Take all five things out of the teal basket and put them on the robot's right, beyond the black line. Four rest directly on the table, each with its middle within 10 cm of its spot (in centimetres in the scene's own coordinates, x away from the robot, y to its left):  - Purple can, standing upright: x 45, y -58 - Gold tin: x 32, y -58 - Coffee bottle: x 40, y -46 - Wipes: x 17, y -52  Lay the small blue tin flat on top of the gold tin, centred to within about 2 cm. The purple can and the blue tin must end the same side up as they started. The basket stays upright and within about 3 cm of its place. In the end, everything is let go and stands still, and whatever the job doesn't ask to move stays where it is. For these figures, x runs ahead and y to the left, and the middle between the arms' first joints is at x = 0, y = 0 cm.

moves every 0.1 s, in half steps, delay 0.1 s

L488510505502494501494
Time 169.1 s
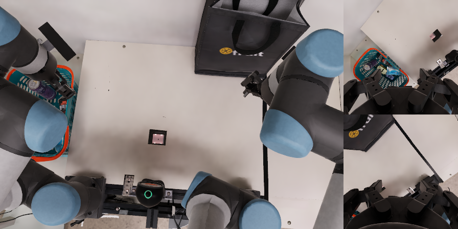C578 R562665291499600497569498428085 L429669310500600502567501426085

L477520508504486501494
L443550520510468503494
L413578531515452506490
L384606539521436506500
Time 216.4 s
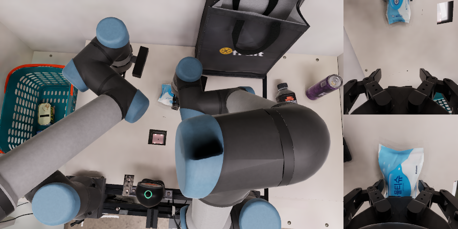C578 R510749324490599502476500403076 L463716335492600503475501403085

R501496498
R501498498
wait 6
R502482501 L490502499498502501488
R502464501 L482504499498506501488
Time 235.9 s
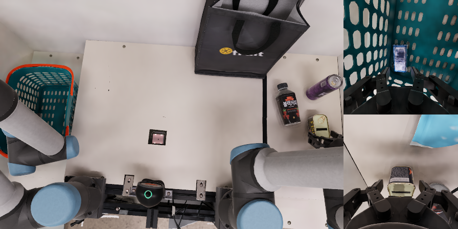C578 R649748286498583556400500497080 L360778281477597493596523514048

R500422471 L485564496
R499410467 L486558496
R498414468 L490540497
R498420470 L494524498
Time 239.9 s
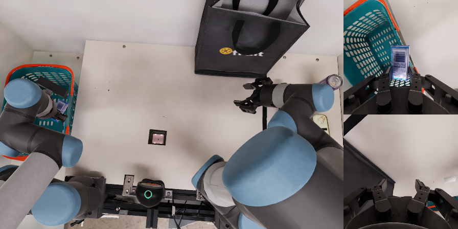C578 R564725318447581527448495415064 L402727301484599504585516450038

R279494505508470510500 L712522575505612495490
R281494499508472510500 L712526575507612496490
R280494495508474510500 L712528573509612498490
R280494493508476510500 L712532573510612501490
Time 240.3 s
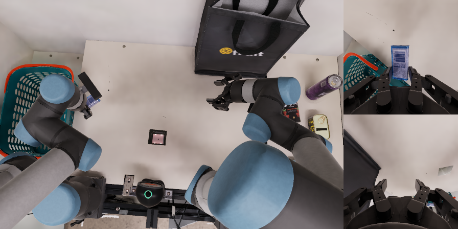C578 R538724320441578523460497409064 L427730310490599512554515417038

R285494490508478510500 L709532570512610503490
R292494490508478510500 L704534567514608504490
R316496490506482510500 L683532559513596506490
R339496490506484508500 L662530554513584506490
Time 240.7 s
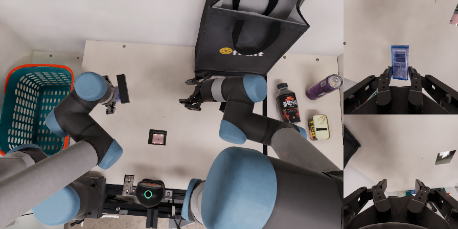C578 R513723320436575520469498405064 L451733319497598519511519402038

R376496492504488507500 L624524541511564505490
R406498494503490505500 L593518531509548505490
R439498496501494502500 L561512520506530502490
R464500496 L538508514504518501490
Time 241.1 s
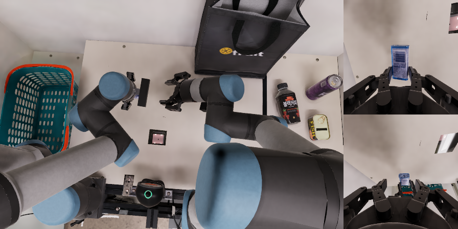C578 R497723319433572518474500403064 L467736324501597524482524405038

R480500499 L521504508502510501490
R490502499 L511502505
R494502498 L507502504
R496502499 L505500505
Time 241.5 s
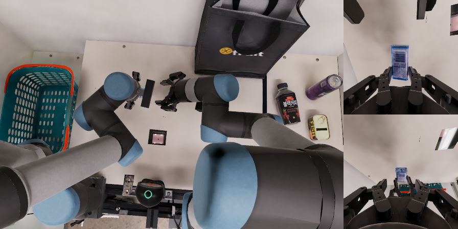C578 R494723319433572517475500403064 L470737325502597525476524406038

L505500505
L503500503
hold
hold
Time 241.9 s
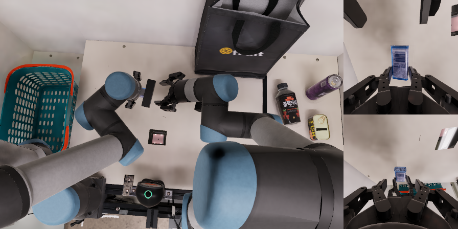C578 R493723319433572517475500403064 L471737325502597525476525406038

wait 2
R493510504
R483522508
R462544517
R444562522502500501500
R436572524
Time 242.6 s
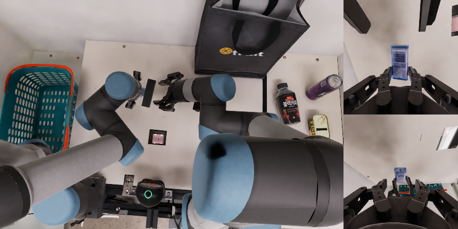C578 R491725320433572517475500403064 L471737325502597525476525406038

R430576523
R441566517
R451554512
R467536508
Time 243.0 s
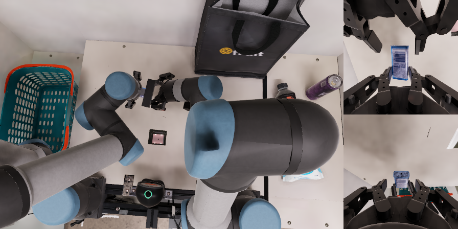C578 R484734323433572518475500403064 L471737325502597525476525406038

R480522505
R489510501501500498460
R496504501501500498460
R498502499501500498460
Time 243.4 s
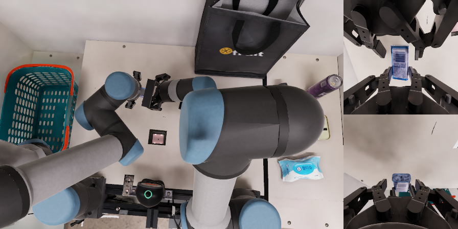C578 R481737323433572518475501403064 L471737325502597525476525406038

hold
R500500500500500500460
R500500500500500500460
R500500500500500500463
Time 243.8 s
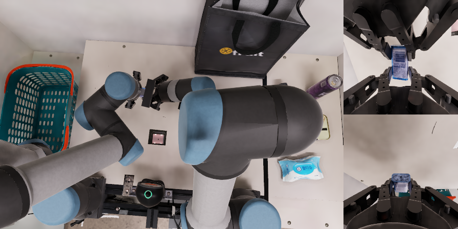C578 R480737323433572518475501403037 L471737325502597525476525406038

R502500501500500500463
R502500501500500500463 L500500500500500500527
L500500500500500500527
L500500500500500500527
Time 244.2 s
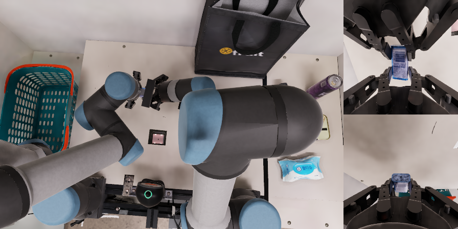C578 R480737323433572518475501403037 L471737325502597525476525406038

L500500500500500500527
R518498501500502500490 L500496500500500500527
R535496499498504499490 L498490499500500500512
R582490497497508497490 L495478497
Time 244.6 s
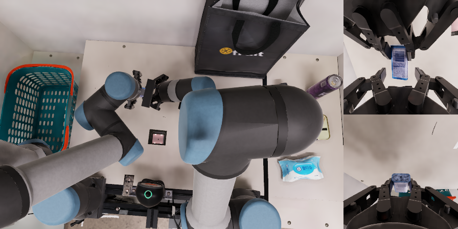C578 R481737323433572518475501403037 L471737325502597525476525406065

R623484496497512497490 L491466494
R663480494495516495490 L486448490
R690476493495518495490 L482434489
R707476491495520495490 L473422491
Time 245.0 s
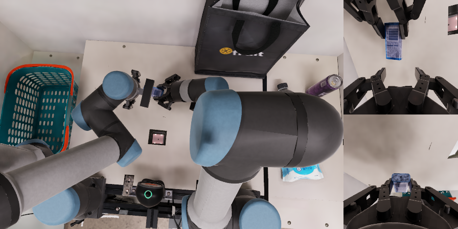C578 R494736323436574520471500404037 L470733324502597525476524406065

R716474491495522495490 L465416493
R720474491495522495490 L453416498
R720474489495522495490 L443418503
R722474489495522495490 L435428510
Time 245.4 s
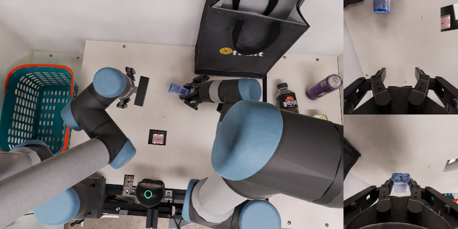C578 R520733323439576524462499407037 L466724323502597525476524406065

R722474489497522495490 L432438515
R723476487497524495490 L435448518
R723476485498526493490 L439458519
R723476479496530493490 L448466517
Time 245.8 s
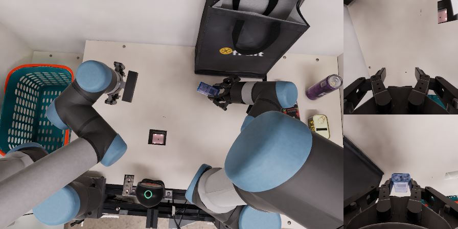C578 R547731322443578528454498411037 L458717324502597525476524406065

R723478473496534493490 L457472515
R723480464496540493490 L468478512
R723484456496546491490 L477484508
R720486445498552491490 L486488507
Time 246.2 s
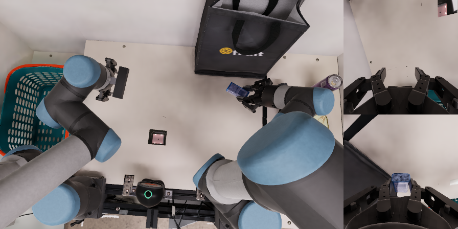C578 R574729319450580534442498419037 L453713326502597525476524406065

R718490436500558492490 L491492504
R715492425502566494490 L495494505
R713496416503570495490 L497496503
R707500406507576498490 L499498504
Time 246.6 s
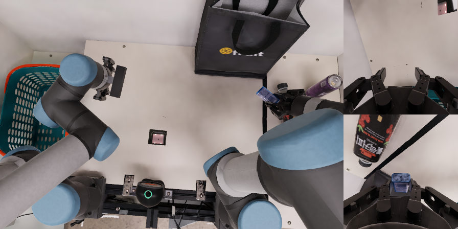C578 R600728313462581544424500435037 L451712326502597525476524406065

R704502397510580501490
R696504395515582504490
R690504393519582505490
R668504404521574508490
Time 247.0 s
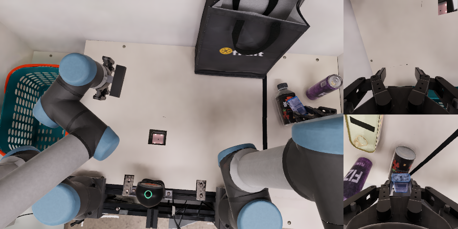C578 R625728301478580557407502462037 L451712327502597525476525406065

R647504413521564508490
R613504433517550507490
R584502450513536506490
R552502468509524505490
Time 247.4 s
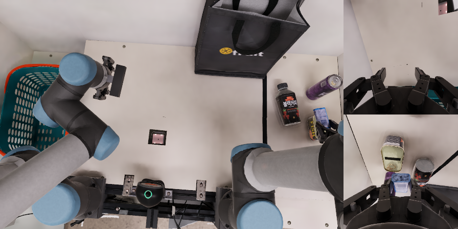C578 R644728291493574567401501489037 L451712327502597525476525406065

R530500481505514503490
R517500490504508501490
R509498496
R504498499
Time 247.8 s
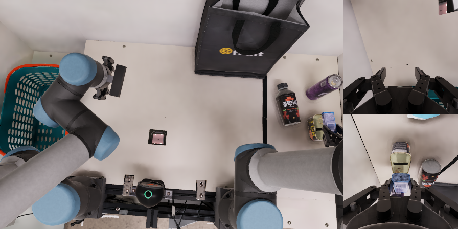C578 R648729288497572569400500496037 L451712327502597525476525406065

hold
hold
hold
hold
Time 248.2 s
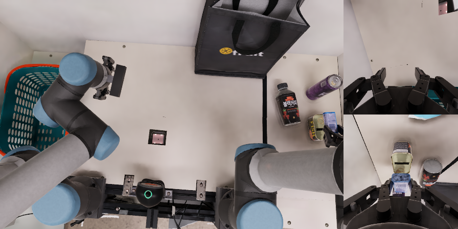C578 R649728287498572570400500497037 L451712327502597525476525406065

hold
R499512498
R499524496
R501544496
R502562494
R501560496
R501554496
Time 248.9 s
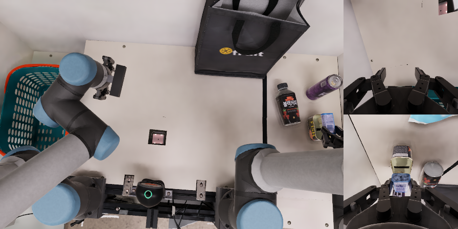C578 R649733287498572570400500498037 L451712327502597525476525406065

R499536498500500500527
R499522498500500500527
R499512498500500500527
R500506500500500500527
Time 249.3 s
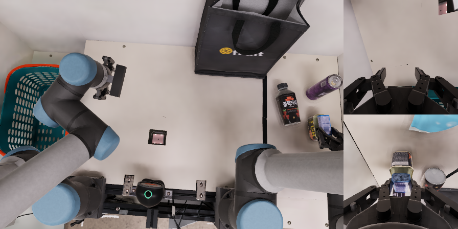C578 R649738287498572570400500498037 L451712327502597525476525406065

R500504500500500500527
R500502500500500500512
hold
hold
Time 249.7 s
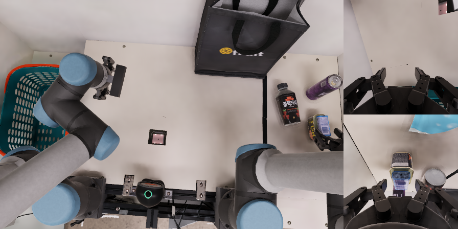C578 R649738287498572570400500498064 L451712327502597525476525406065

hold
R500484492
R500468485
R500432469
R502402455
R502384447
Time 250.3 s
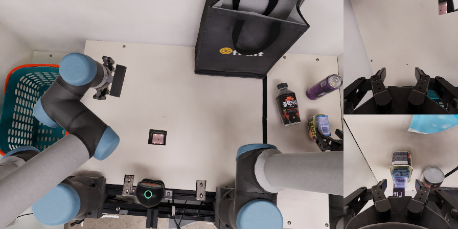C578 R649735285498572570400499498064 L451712327502597525476525406065

R503376443
R502392453
R502412461
R501440473
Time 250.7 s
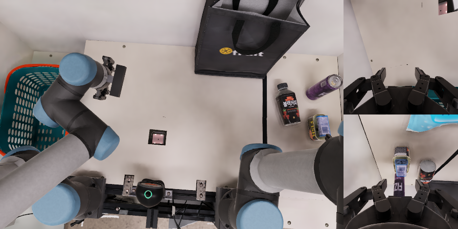C578 R649722279498571570400499498064 L451712327502597525476525406065

R502464484
R503478490
R502488494
R503492497
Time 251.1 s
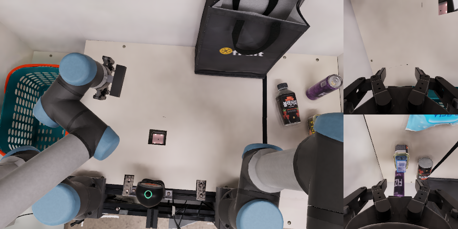C578 R649716277498571570400499498064 L451712327502597525476525406065

R502494499
R502496499
hold
hold
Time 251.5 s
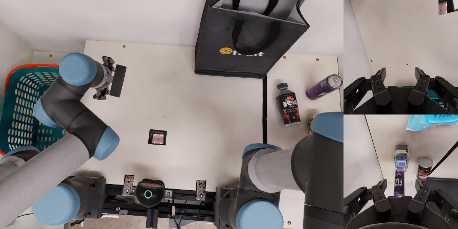C578 R649716276498572570400499498064 L451712327502597525476525406065

hold
hold
hold
hold
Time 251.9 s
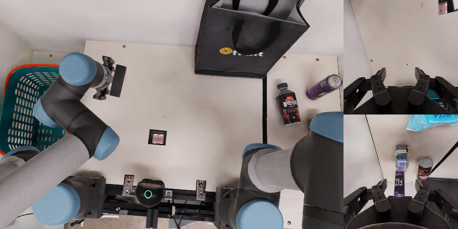C578 R649715276498572570400500498064 L451712327502597525476525406065

hold
hold
hold
hold
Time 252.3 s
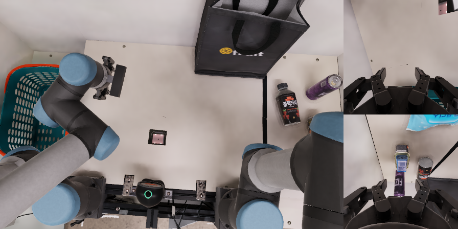C578 R649715276498572570400500498064 L451712327502597525476525406065

hold
hold
hold
hold
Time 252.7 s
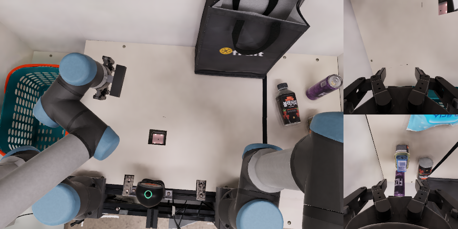C578 R650715276498572570400500498064 L451712327502597525476525406065

done
